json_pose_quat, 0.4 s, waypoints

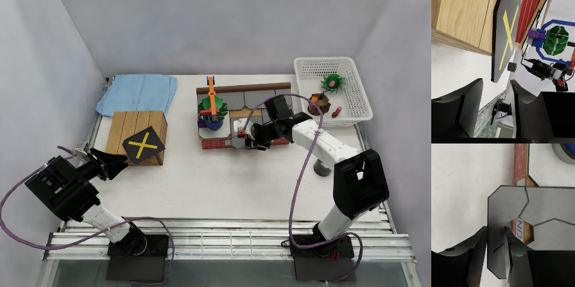R 328 -74 126, 11 72 -69, 98 5 21, 22. L 269 377 115, 71 -63 -30, 23 -20 95, 37. Camera -157 10 958, 51 3 -86, 1 -100 -4
{"right": {"position": [0.328, -0.074, 0.126], "rotation": [0.211, -0.601, -0.694, -0.335], "gripper": 0.022}, "left": {"position": [0.269, 0.377, 0.115], "rotation": [0.537, 0.736, 0.331, 0.243], "gripper": 0.037}}

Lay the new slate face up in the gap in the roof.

{"right": {"position": [0.303, -0.076, 0.153], "rotation": [0.221, -0.600, -0.692, -0.335], "gripper": 0.009}, "left": {"position": [0.269, 0.377, 0.116], "rotation": [0.539, 0.735, 0.330, 0.246], "gripper": 0.038}}
